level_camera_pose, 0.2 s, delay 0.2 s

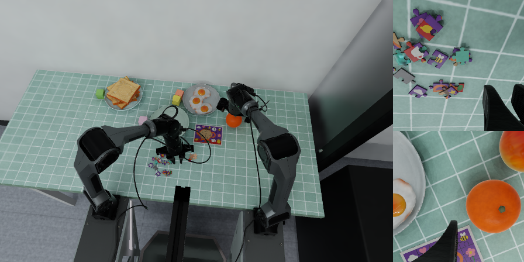R 180 878 543, 12 97 22, 88 0 -48, 99. L -62 926 351, 8 97 -23, 99 -6 8, 20. Camera 979, 2 89 46, 100 -2 0
R545719386512597522588500452099 L485732338508597477599494508020

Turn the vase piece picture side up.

R545720386512597522588500452100 L468734334531583455587494550021
